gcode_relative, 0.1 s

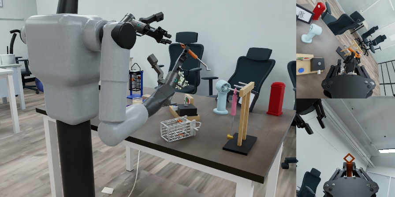R 441 -248 341, 66 -6 75, -61 -63 48, 14. L 493 -126 381, 10 -94 -32, -62 -32 72, 32. Camera -606 -781 417, 79 56 -26, 58 -81 0

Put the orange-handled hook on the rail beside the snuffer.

T1 G91 G1 X-5.3 Y-14.8 Z-5.6 A3.4 B0.4 C-1.8 S0.0
T2 G91 G1 X0.0 Y0.0 Z0.0 A0.0 B0.0 C0.0 S32.3
